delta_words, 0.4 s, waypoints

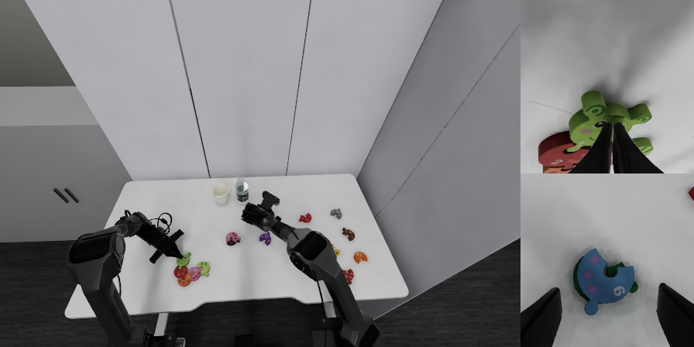R 54 826 529, 35 81 48, 79 2 -61, 67. L -303 854 369, 52 84 -16, 66 -27 71, 0. Camera 880, 1 72 69, 100 -1 0

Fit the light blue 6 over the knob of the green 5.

R right 12 down 17 away 24 cw 5 close 5 L down 4 near 1 tipleft 1
